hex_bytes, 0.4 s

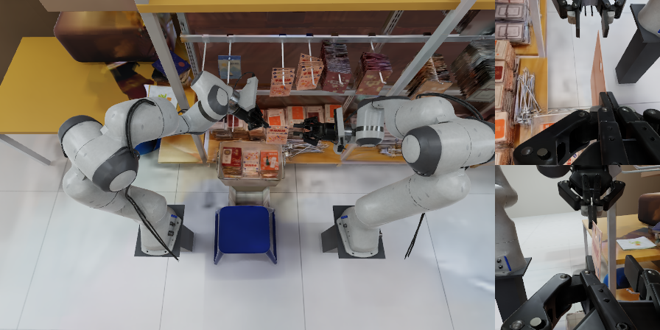R 185 988 580, -100 0 10, 9 9 99, 37. L 56 963 586, 71 69 -13, -10 -9 -99, 3. Camera 1705, -2 92 39, 100 2 0

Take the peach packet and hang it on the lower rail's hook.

80B7C98D17FD7F97FAA41803807800800800800FFF
